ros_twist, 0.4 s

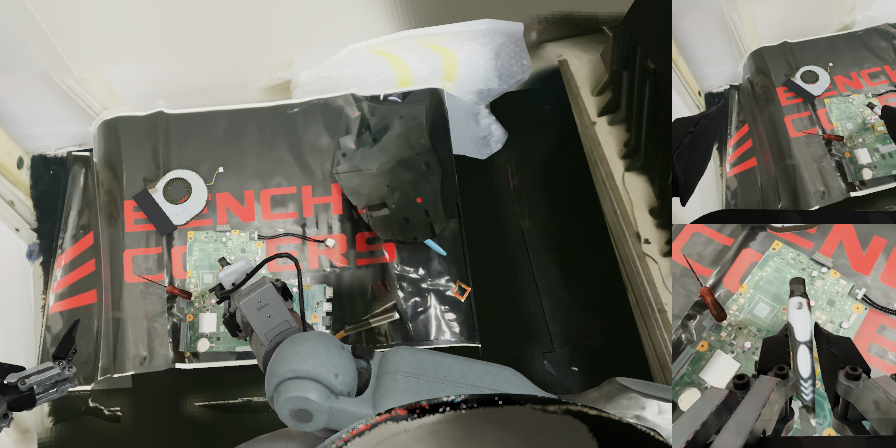R 377 144 61, 58 33 -75, 49 -87 -1, 16. L 308 339 269, 80 -21 -56, -26 -97 -2, 92. Camera 123 30 1068, 30 -3 -95, -9 -100 0

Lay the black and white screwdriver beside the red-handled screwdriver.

right_twist: {linear: {x: 0.002, y: 0.119, z: -0.001}, angular: {x: -0.01, y: 0.00, z: 0.21}}
right_gripper: {position: 0.000}
left_twist: {linear: {x: 0.000, y: 0.000, z: 0.000}, angular: {x: 0.00, y: 0.00, z: 0.00}}
left_gripper: {position: 0.092}
